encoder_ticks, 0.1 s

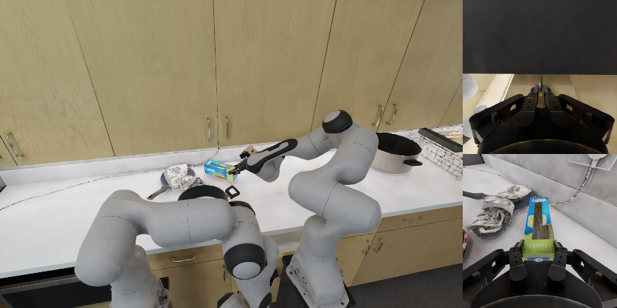R joints -50 70 51 -123 -23 194 -104, 636 -135 84, 50 63 -60, 78 -62 -1, 49. L joints -96 85 -1 -111 143 75 -143, 105 -214 -117, 50 -86 4, 3 -3 -100, 8. Camera -451 86 889, 83 -16 -53, -19 -98 0
1481,2847,2631,644,1781,4252,865,49,960,3013,2038,788,3672,2896,416,8

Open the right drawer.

1480,2847,2632,643,1781,4252,865,9,948,2988,2012,772,3664,2915,442,0
